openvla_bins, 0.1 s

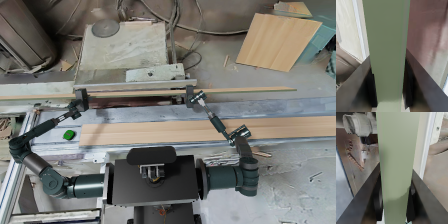R 150 -142 1440, -1 -26 97, -3 -96 -26, 15. L -601 -115 1426, -2 -27 96, 3 96 28, 15. Camera 1328, 0 -47 -88

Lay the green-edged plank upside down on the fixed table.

124 128 129 128 128 128 0 124 128 129 128 128 128 0
